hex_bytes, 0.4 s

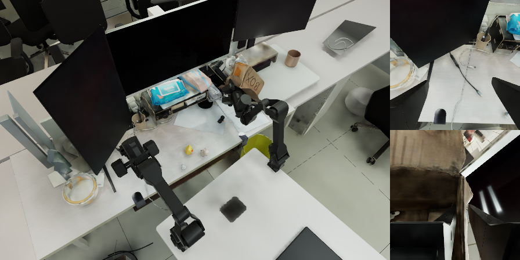R 204 1012 1043, -21 -23 95, -62 -72 -31, 13. L -262 930 527, -45 66 60, 80 -2 61, 85. Camera 1230, 0 82 57, 100 0 0

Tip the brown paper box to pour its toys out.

84981E7C47EB82F736FFF80080080080080080001E
